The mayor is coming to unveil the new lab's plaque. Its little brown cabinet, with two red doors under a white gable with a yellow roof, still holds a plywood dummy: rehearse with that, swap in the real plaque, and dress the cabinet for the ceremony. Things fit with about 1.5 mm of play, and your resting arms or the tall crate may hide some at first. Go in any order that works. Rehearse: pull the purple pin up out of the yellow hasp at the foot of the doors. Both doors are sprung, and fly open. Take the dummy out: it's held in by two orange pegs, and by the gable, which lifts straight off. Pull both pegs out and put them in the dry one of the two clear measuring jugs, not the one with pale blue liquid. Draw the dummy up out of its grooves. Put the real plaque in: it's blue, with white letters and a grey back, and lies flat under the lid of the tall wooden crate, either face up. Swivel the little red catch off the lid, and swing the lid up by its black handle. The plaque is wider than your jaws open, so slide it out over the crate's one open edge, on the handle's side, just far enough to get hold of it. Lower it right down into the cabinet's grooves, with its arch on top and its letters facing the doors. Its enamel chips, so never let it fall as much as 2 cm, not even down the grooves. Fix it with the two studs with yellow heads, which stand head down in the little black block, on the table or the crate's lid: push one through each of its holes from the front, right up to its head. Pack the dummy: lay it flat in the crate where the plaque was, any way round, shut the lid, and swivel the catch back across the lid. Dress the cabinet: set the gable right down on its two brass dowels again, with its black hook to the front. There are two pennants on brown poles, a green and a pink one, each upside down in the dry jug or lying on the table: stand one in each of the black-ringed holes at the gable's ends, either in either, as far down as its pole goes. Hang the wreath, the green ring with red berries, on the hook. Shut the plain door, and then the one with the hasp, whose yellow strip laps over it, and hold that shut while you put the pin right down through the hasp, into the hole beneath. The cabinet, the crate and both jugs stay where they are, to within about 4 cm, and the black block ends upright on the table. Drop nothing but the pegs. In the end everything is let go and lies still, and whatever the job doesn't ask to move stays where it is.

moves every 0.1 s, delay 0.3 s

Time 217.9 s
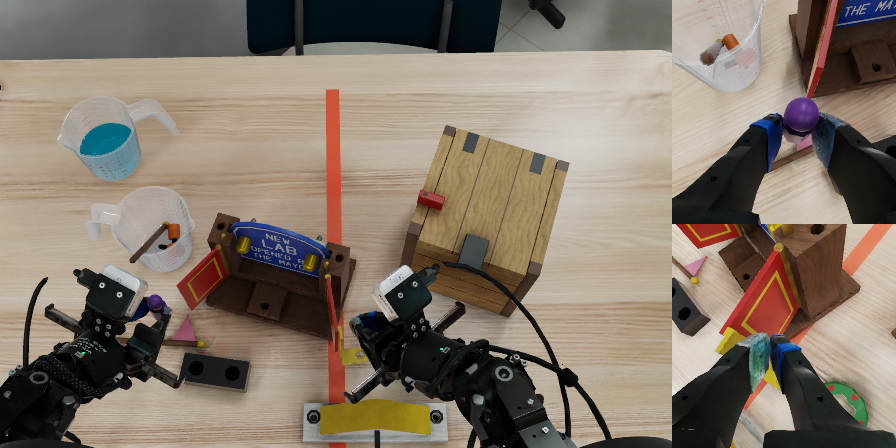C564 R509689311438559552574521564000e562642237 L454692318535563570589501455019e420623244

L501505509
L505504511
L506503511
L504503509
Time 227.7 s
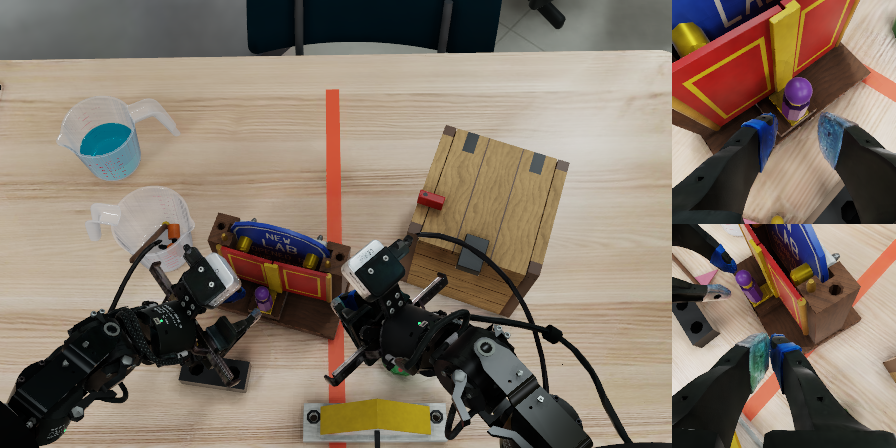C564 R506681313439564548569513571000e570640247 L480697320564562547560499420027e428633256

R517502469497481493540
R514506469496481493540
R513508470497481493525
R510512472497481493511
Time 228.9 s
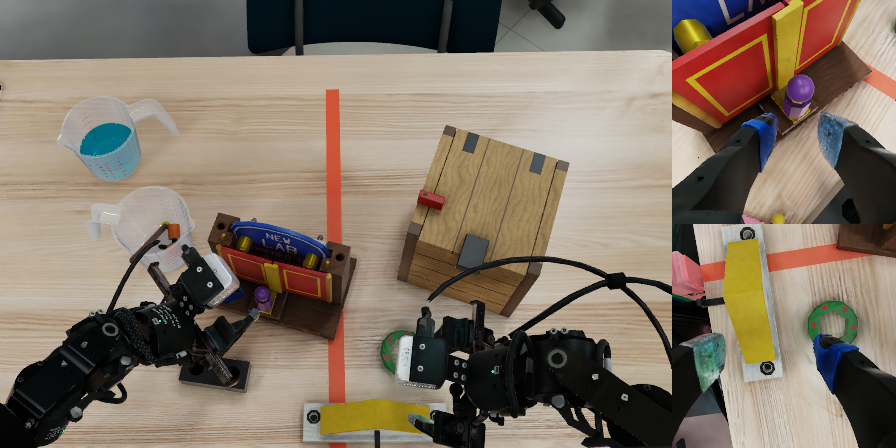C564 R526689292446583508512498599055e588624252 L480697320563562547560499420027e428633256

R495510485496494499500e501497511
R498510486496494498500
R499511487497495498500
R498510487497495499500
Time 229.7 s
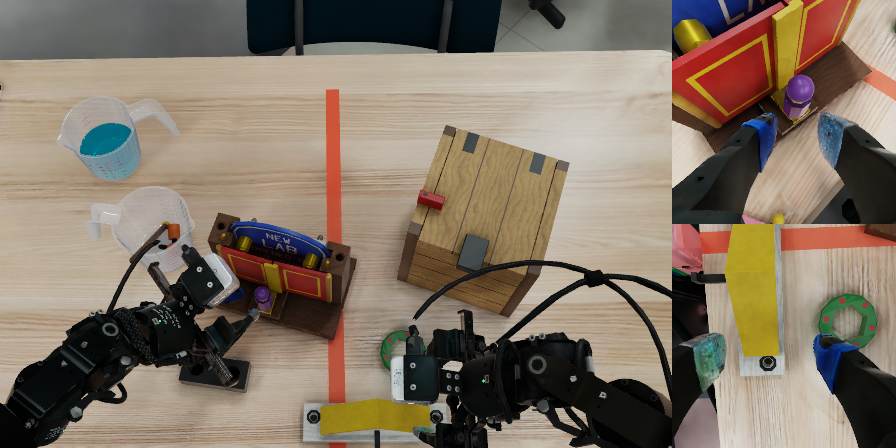C564 R527696290450587503502497600055e588625256 L480697320563562547560499420027e428633256

R499503489496498500500
R499503489496498500500
R499502491497499500500
R499502494
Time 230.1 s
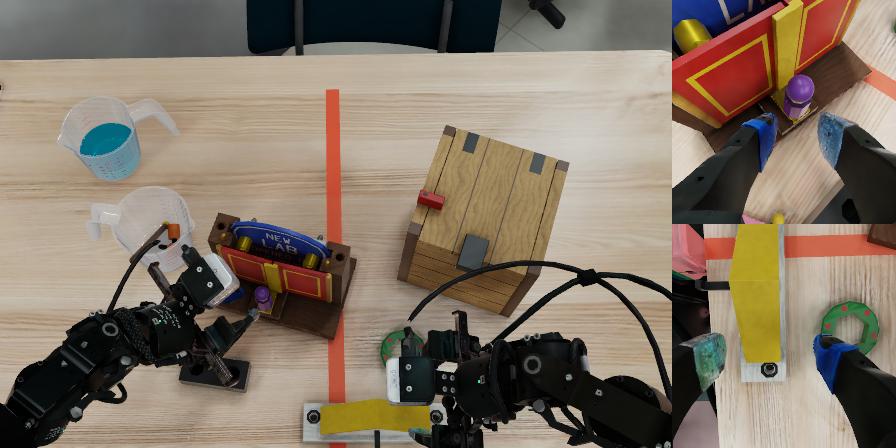C564 R526696289449586502501498600055e588624257 L480697320563562547560499420027e428633256

R499501496
R499501497
hold
hold
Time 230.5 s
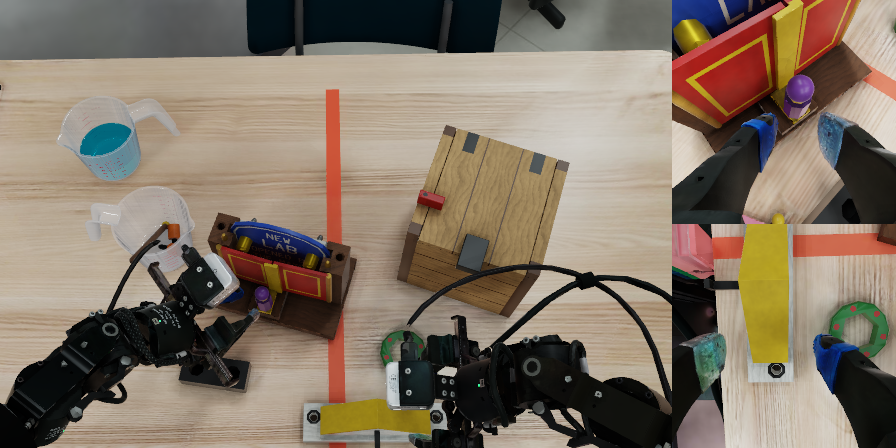C564 R526696288450586501500499600055e588624257 L480697320563562547560499420027e428633256

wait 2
R497506500
R494511500
R490514500
R491514501
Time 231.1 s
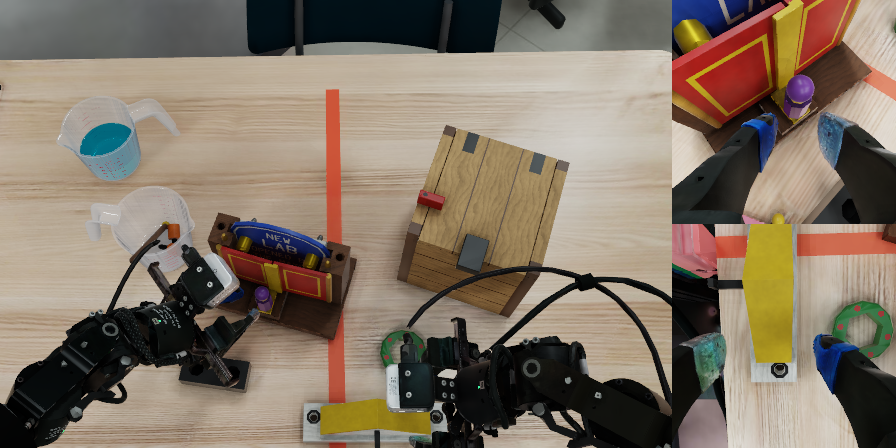C564 R526697287450587500500500600055e588625257 L480697320563562547560499420027e428633256

R491513501e494505510
R492511502e495504511
R493507503
R495503504
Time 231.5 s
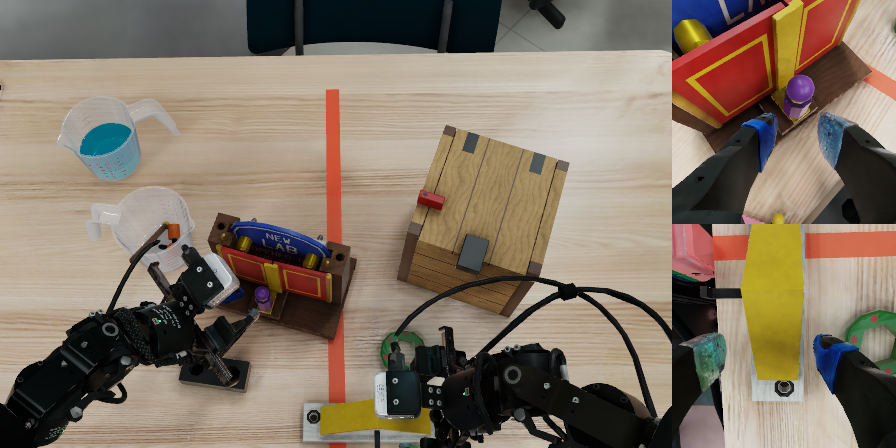C564 R523703286451587498499502600055e585628258 L480697320563562547560499420027e428633256

R497500504
R498499504501500501460
R498499504502500501460
R498499504502500501460
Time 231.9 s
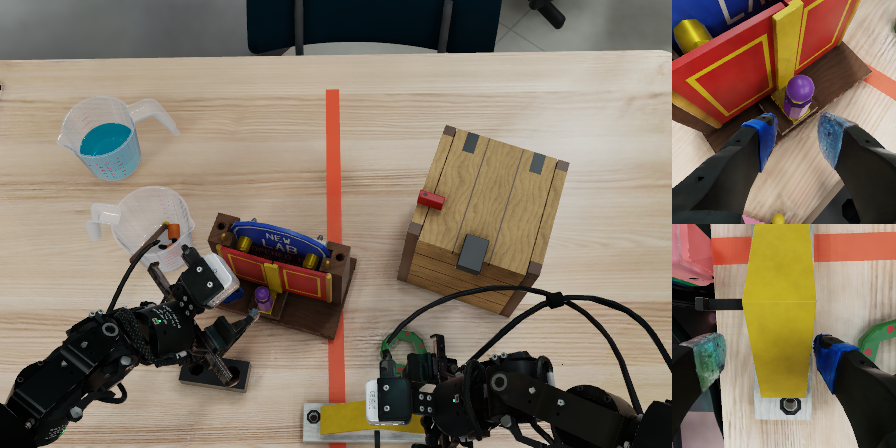C564 R522706285451587498499502600055e583629260 L480697320563562547560499420027e428633256

R498499502501499500469
R498499501500500500469
R497499502501500501468
R499491502
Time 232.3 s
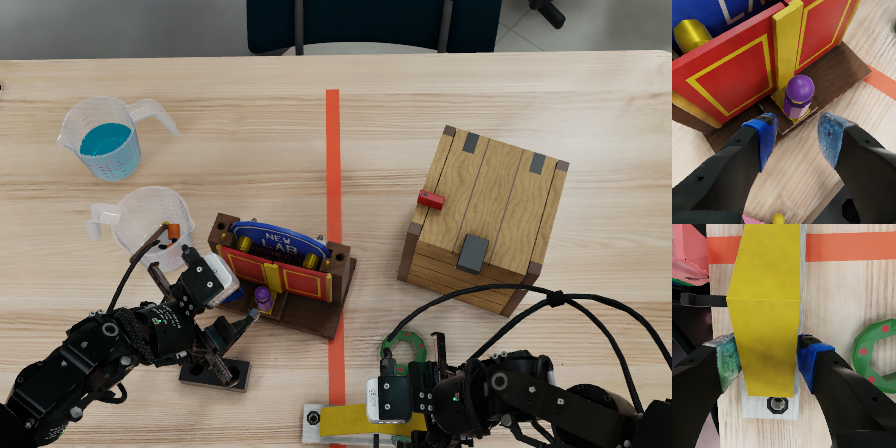C564 R522706286450587498499501600032e583629260 L480697320563562547560499420027e428633256

R499484501
R500487501
R501495502
R502498501
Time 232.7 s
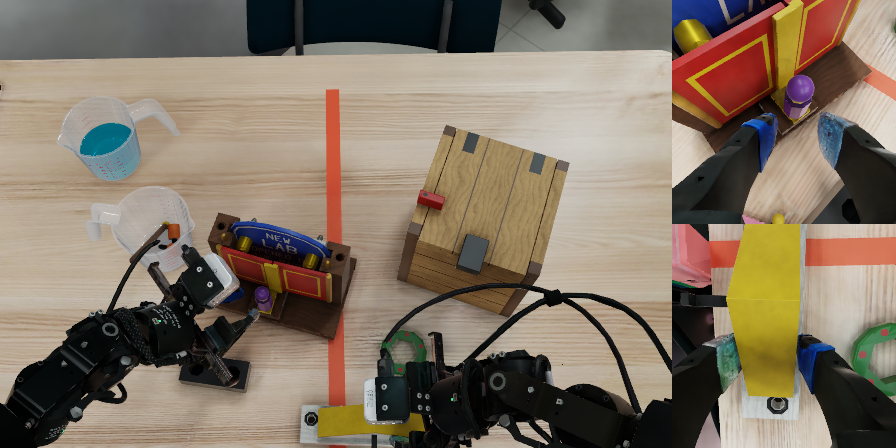C564 R521704285450587498499501600032e583629260 L480697320563562547560499420027e428633256

R501498501
R501498501
R501499501
R501499501
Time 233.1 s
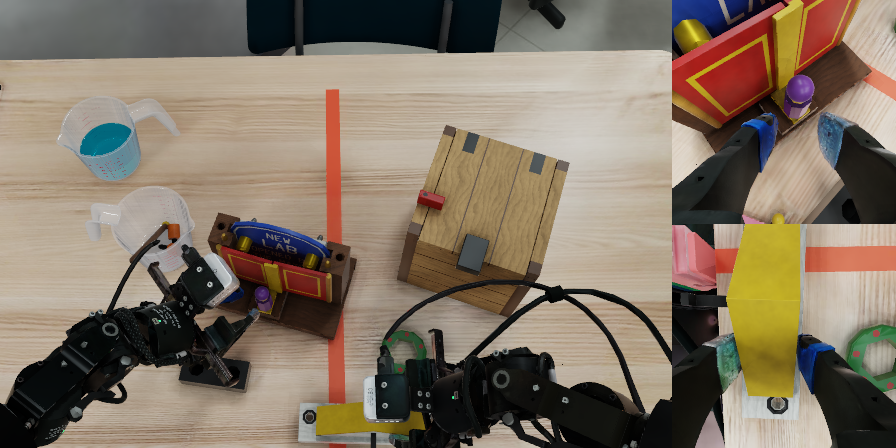C564 R521702286450587499499501600032e584628260 L480697320563562547560499420027e428633256

hold
hold
hold
hold
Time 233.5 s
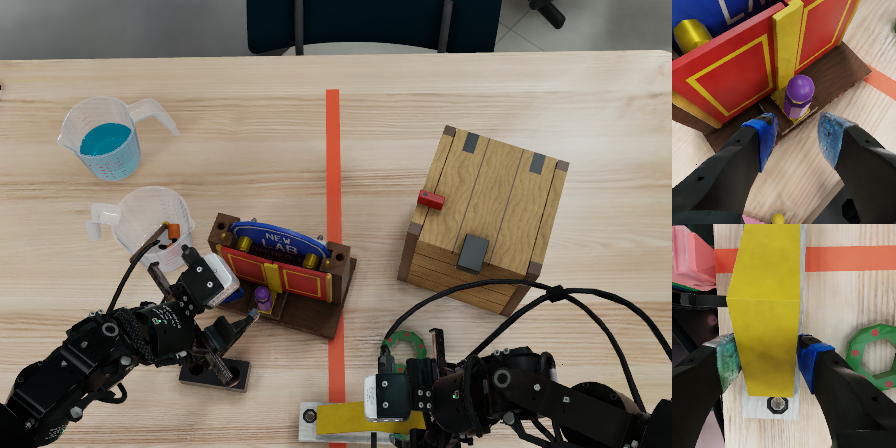C564 R521702286450587499499501600032e585628260 L480697320563562547560499420027e428633256

R501485511505504499490
R501470521510508498490
R496460528512510498490
R492457528511510499490
R488456530510509500490
R487457531508508500490
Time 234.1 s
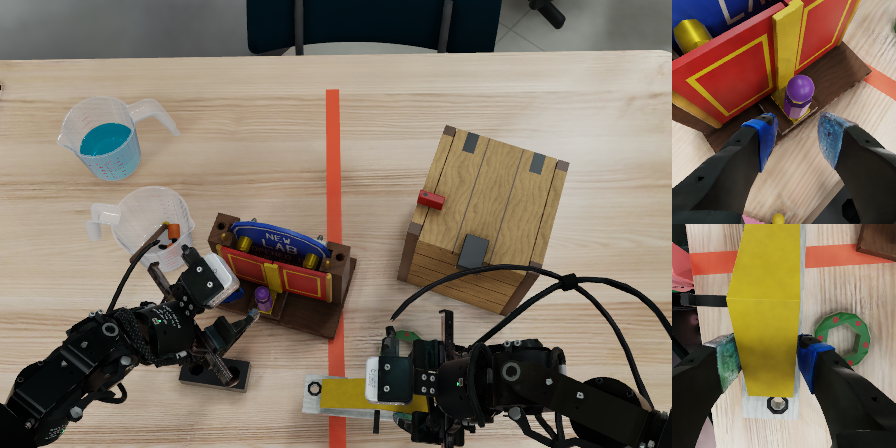C564 R522694292453588511507492599032e587626260 L480697320563562547560499420027e428633256

R483459532506507501490
R477460533504506503490
R473465535500505503490
R471470536498504504490
